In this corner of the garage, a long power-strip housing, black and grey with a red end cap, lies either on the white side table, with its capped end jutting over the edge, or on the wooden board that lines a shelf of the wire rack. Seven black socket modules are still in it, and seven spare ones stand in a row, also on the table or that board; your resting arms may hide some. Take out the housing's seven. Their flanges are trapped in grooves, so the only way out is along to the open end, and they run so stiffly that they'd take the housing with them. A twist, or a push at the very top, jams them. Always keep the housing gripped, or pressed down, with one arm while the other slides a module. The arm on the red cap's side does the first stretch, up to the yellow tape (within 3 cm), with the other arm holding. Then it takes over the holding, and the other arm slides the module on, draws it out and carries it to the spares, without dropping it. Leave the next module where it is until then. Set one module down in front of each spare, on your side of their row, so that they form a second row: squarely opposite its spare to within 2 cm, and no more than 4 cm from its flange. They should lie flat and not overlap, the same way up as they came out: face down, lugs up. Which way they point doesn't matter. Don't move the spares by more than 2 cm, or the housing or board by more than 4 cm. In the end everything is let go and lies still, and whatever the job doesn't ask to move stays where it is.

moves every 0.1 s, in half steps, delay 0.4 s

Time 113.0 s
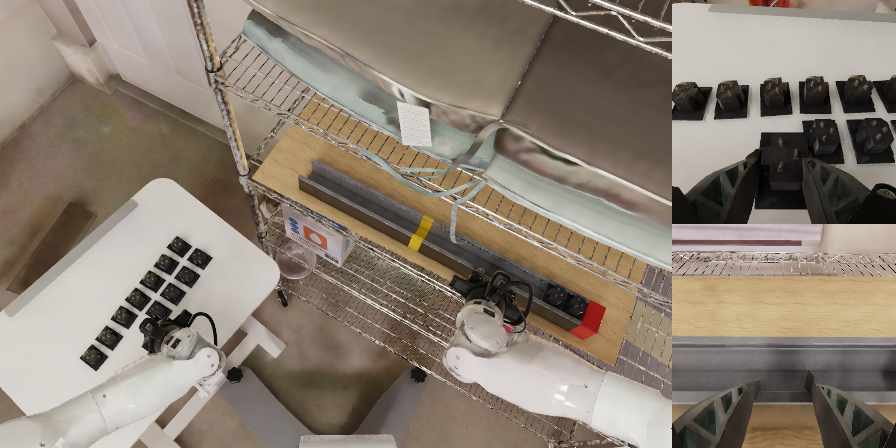C565 R587744336540558571587501450039e618667251 L397790315439571536551500586028e387704245

R501516490 L497502497
R501516490
R501516490
R501516490
R501516490
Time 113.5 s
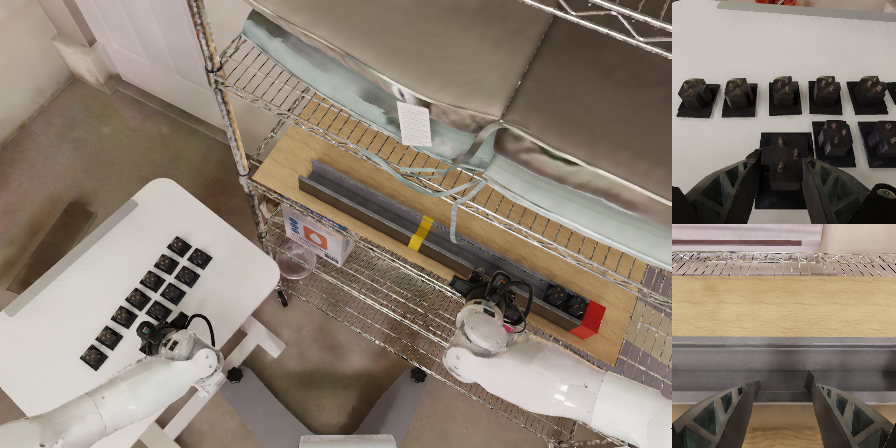C565 R587744336540558571587501450039e618667251 L395791313438571535549500587028e387704245

R501516490
R501516490
R501516490 L490508505
R501516490 L479516511
R501516490 L464530518
R501516490 L456542524
R501516490e492488503 L465548517
R501516490e492486503 L481548509
R501516490 L494536503
R501516490 L497522500
R501516490 L501510501500500500514
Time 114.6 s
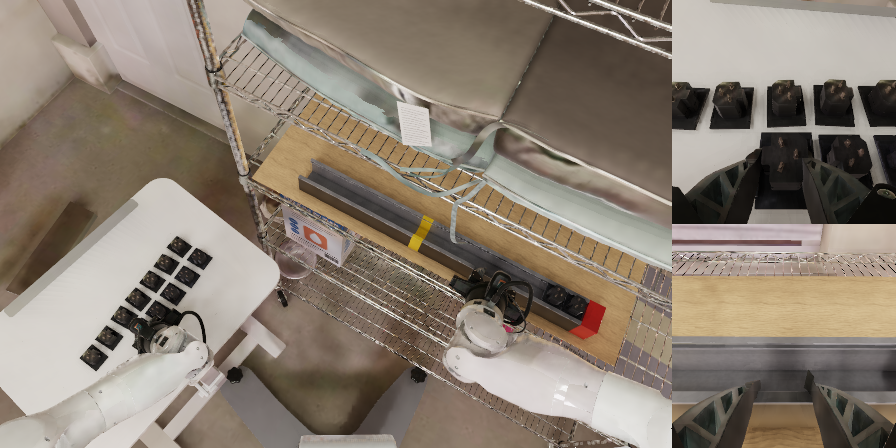C565 R587744336540558571587501450039e617667251 L387799318438571535549500587028e387706246

R501516490 L501504501
R501516490
R501516490 L501500501500500500491
R501516490 L501500501500500500490
R501516490 L501500501500500500494
